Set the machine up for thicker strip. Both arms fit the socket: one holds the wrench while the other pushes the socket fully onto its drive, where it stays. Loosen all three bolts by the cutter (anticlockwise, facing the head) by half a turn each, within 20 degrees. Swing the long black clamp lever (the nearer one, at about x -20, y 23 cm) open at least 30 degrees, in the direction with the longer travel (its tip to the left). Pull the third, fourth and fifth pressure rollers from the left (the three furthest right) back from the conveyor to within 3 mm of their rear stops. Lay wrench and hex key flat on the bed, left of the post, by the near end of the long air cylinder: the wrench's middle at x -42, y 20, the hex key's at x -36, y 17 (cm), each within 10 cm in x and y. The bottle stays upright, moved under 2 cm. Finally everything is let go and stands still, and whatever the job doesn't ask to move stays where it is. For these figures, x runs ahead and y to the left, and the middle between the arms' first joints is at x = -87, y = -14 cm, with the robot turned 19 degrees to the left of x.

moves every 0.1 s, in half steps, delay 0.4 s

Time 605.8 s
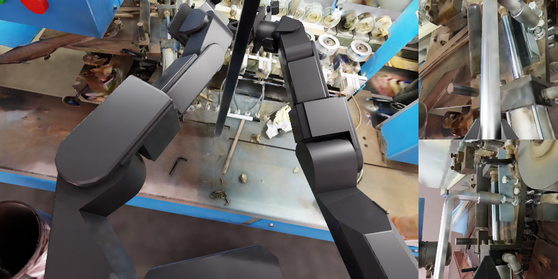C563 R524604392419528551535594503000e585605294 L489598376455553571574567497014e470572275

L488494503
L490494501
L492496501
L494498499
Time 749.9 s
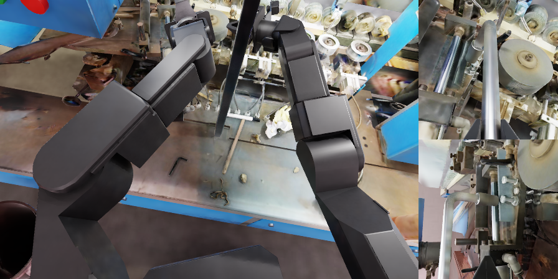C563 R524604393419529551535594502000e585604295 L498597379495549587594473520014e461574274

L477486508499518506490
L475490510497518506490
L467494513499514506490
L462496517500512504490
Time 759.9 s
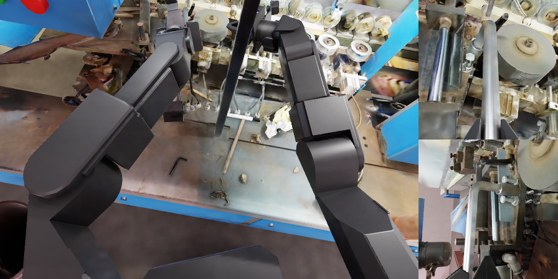C563 R524604393419529551535594502000e585604295 L495606382508549587597475506014e457578273

L512498501
L508498501
L510498501
L510498501
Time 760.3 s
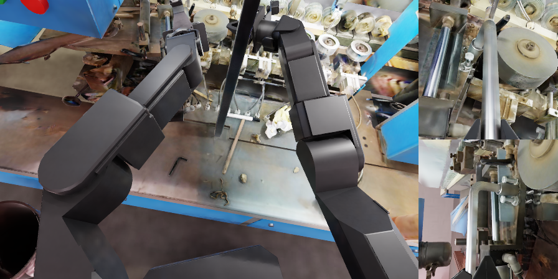C563 R524604393419529551535594502000e585604295 L497606383502548588596474513014e461579274

L508498501e504510502
L506500501
L506496501
hold
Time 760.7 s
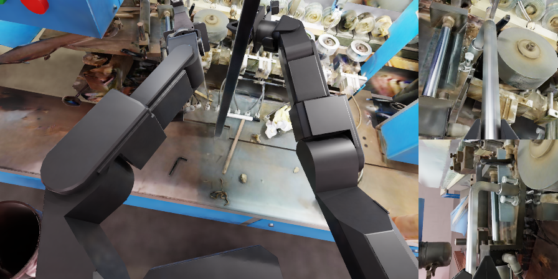C563 R524604393419529551535594502000e585604295 L497606383501548588596475513014e461579274

hold
L500496500502504500490
L498492500500508500490
L496490500500510502490
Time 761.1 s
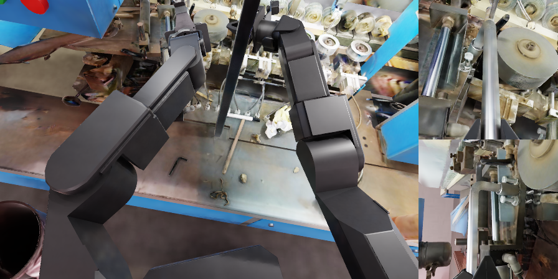C563 R524604393419529551535594502000e585604295 L498607383500548588596476513014e462580275

L494490497500510502490
L498492496502510504490
L502490496501508506490
L506488497501506506490
L510486499503506506490
L512482499504508504490
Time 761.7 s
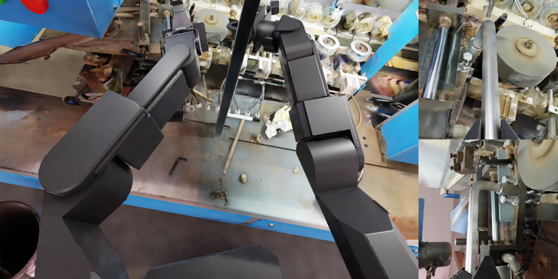C563 R524604393419529551535594502000e585604295 L497606383504549587597476509014e460580274

L514478499502510504490
L516474499502510502490
L522472500502510500490
L520474500502508500490
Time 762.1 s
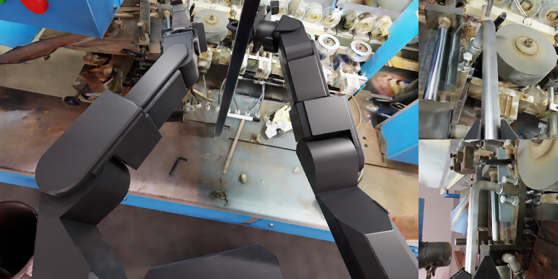C563 R524604393419529551535594502000e585604295 L497606383505549587597477507014e459579274

L520476498504506500490
L520476498504506500490
L522476498504506500490
L520476498504506502490
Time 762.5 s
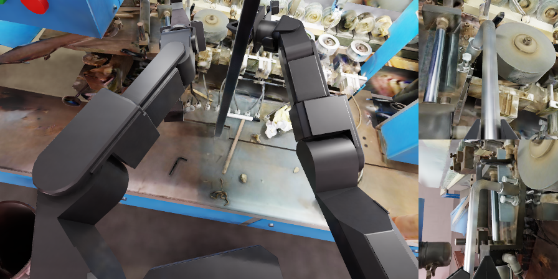C563 R524604393419529551535594502000e585604295 L496606383507551586597478505014e459579274

L522476498504506500490
L522478498504506500490
L516482497
L506492499
hold
L496498502
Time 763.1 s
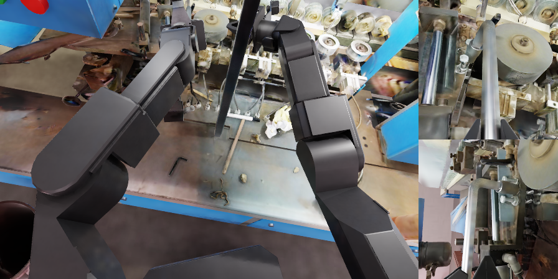C563 R524604393419529551535594502000e585604295 L497604383508550586598479503014e459578274

L496500502
L496498502
L496500502
L496500502
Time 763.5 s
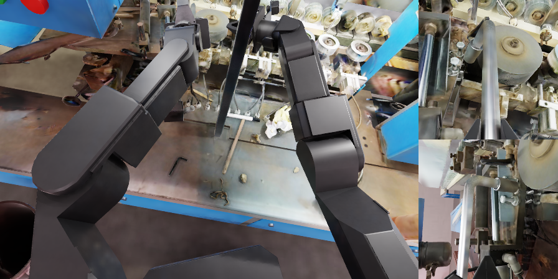C563 R524604393419529551535594502000e585605294 L499603383509550586598478502014e460577274

L496500500
hold
L496500500
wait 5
R526496482 L500488500
R551494466 L498476498
R566490462506500501500 L498466498
R581496465504504500500 L497460494502500496490
R574488460 L495462488501500492490
R564486456506500503500 L491466485499500490490
R562490453 L484466472499500488490
R565496450 L483468460499502486490
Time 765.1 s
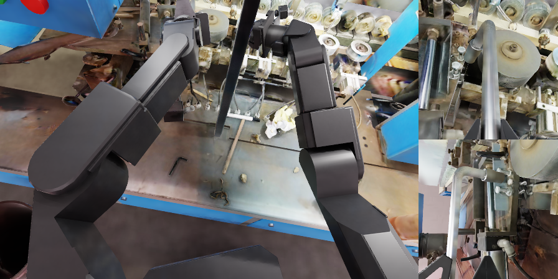C563 R531603387419530550535594500000e590612292 L499599382509550586598478502014e459575273

R561498451 L488470455499504486490
R555498445 L489478445499504488490
R552500438 L494488431499504490490
R546502438 L496494427499506492490e440532473
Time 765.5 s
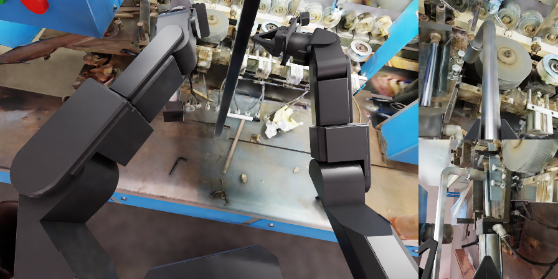C563 R543601379419529551534594501000e600620288 L498592379511549586596472503014e455573272

R542502435e531544463 L497504425499506492490e444540473
R538500431e530542460 L497504425499504490490
R536504431 L495502423499506492490
R540506429 L491496425501508494490
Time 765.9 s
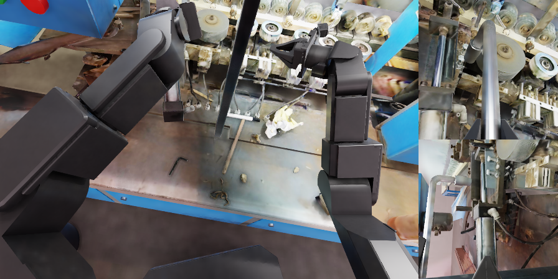C563 R553601369419529551534594501000e608627282 L494587368515549586594465504014e444574267

R541506427 L487500425499508494490
R537502427 L487506427499506494490
R537504427 L482506428498506496490
R537504425 L483506426498508496490
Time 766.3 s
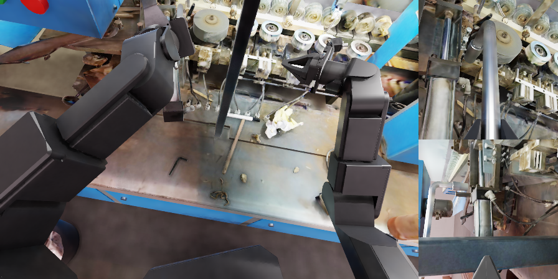C563 R560602357419528551533594501000e613634275 L491586355518548586592460504014e434579262

R537506427e553518449 L478504428498508498490e454528458
R535506427e555514447 L474504427500508498490e454528454
R541508427 L472506431502508500490
R535506427 L472506429500510500490
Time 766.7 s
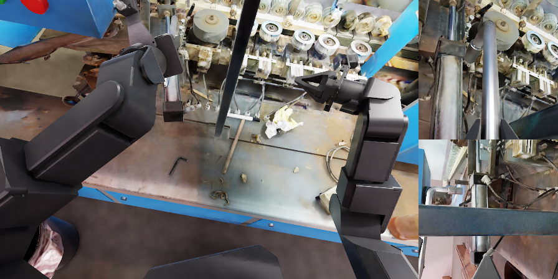C563 R566602344419528551533594501000e620639267 L488586341521548585590457501014e425582255

R518504453 L464510433500508502490
R508502479 L462516432500508504490
R503502492e519492490 L463520440498506504490
R503502494e521492490 L456530450497506508490
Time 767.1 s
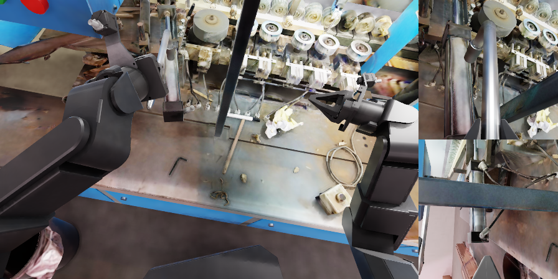C563 R573603331419528551533594501000e628642259 L483585328526548584590457497014e416584246

R509508495 L452536458499506512490e462520432
R499510494 L447542463497502512490e466520435
R496508496 L452550476501500516490
L464566479502504522490
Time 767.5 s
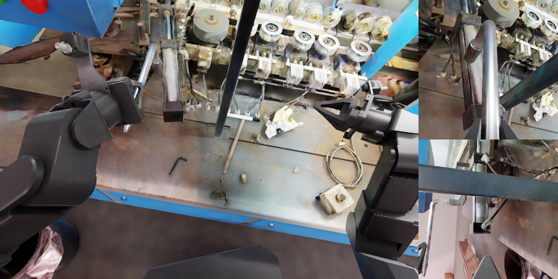C563 R574602327418526551532595502000e630643256 L475586317528548583591460492014e407586234

L475562484498502518490
L483576488494500520490
L492580497500500524490
Re512492495 L496576496498502520490
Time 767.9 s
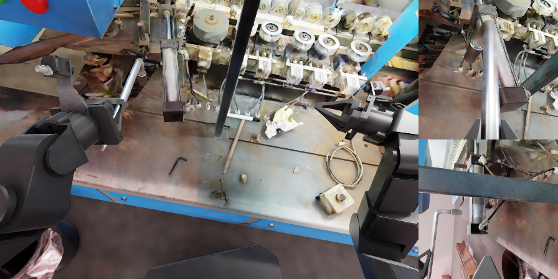C563 R575603327419527551533594502000e632643255 L467592311526549584595470489014e402588224

Re512492495 L498586496494500522490
R506502501 L498588500498500526490
L504580498498502522490e509528515
L510590499496502522490e512536519
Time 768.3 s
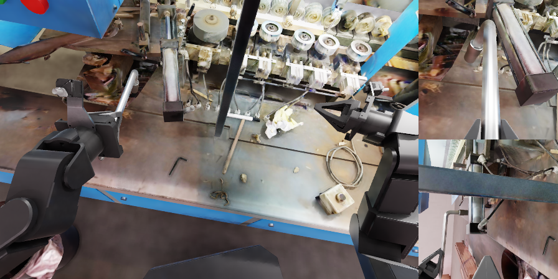C563 R575603326418527551533594502000e632643254 L463602311518550585598485488014e400589221

L514592503498502522490
L516586503496502520490
L507588507494500522490
L501590510498498524490
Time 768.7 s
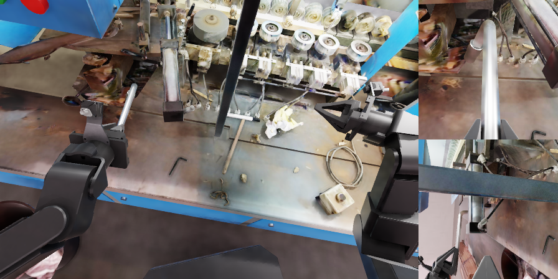C563 R575603326419528551534594502000e634642254 L461615311508550586599503489014e401591222

L503586510496498522490
L507590509494500522490
L507588515496500526490e527538535
L503582514496500522490
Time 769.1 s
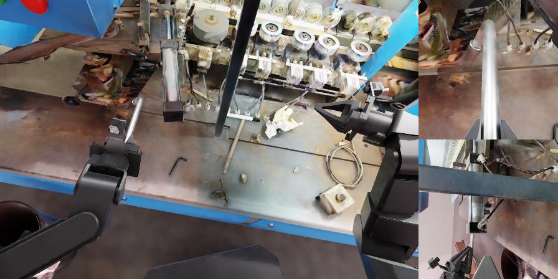C563 R575603326419528551534594502000e634642254 L463627312501549587597519488014e404595227

L505588516492500521490
L502588520494500528490
L504576522496498524490
L506578523496498524490
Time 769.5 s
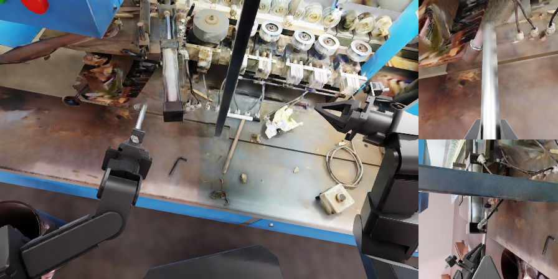C563 R575603326419528551534594502000e634642254 L464640315494548588593535488014e408600234

L504580524496500526490
L504578522494498524490
L503570516494498520490
L499558512497498516490e527534514
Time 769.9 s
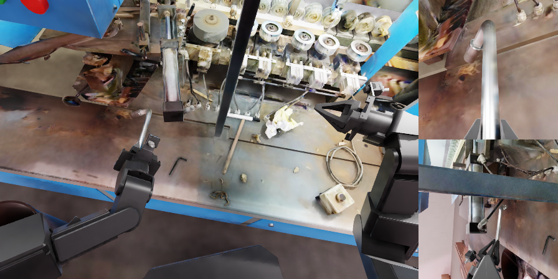C563 R575603326419528551534594502000e634642254 L465652319487547587586549487014e414604241

L499552508497500512490e521532508
L498548504495498508490
L500532504495498506490
L502530500
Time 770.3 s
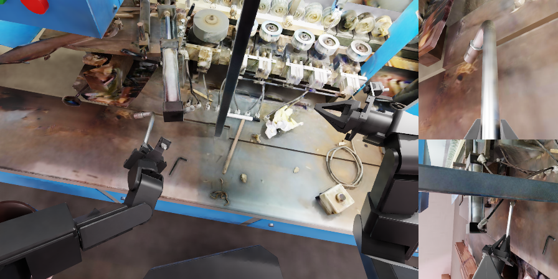C563 R575603326419528551533594502000e634642254 L466663323481546587578561486014e421608247

L502530498
L502534496
L501536494
L503536494
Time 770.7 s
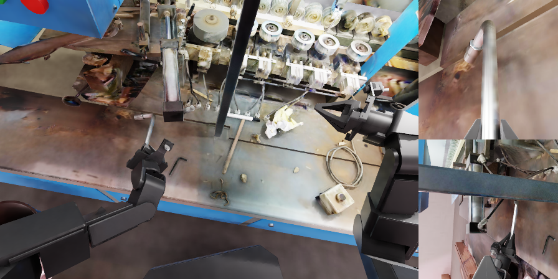C563 R575603326419528551534594502000e634642254 L466668325478546586575564485014e423611248

L503532494
L503526494
L503520494
L503518494
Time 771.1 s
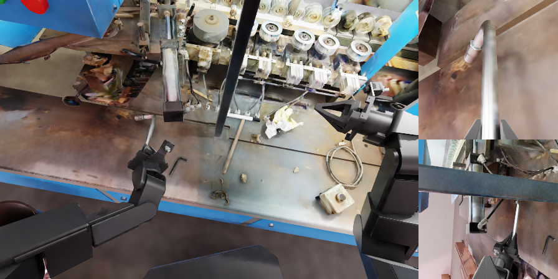C563 R575603326419528551534594502000e634642254 L466670325478545587575564485014e424613248

L503518494
L502516496
L500510498
L498504498
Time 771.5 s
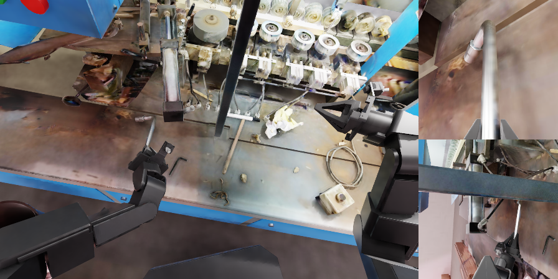C563 R575603326419528551534594502000e634642254 L466672325478545586575565485013e424614248

hold
hold
L500506500
L500510500
